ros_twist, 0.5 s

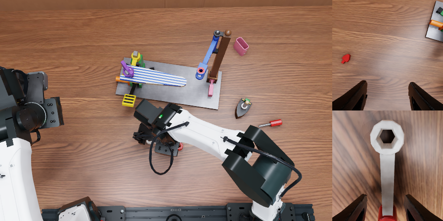R 220 14 24, -1 -2 -100, 97 -24 0, 45. L 269 322 232, 45 4 -89, 10 -99 1, 47. Camera 27 32 912, 33 -1 -95, -2 -100 0

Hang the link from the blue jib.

right_twist: {linear: {x: -0.001, y: 0.000, z: 0.000}, angular: {x: 0.01, y: -0.01, z: 0.00}}
right_gripper: {position: 0.000}
left_twist: {linear: {x: 0.000, y: 0.000, z: 0.000}, angular: {x: 0.00, y: 0.00, z: 0.00}}
left_gripper: {position: 0.047}
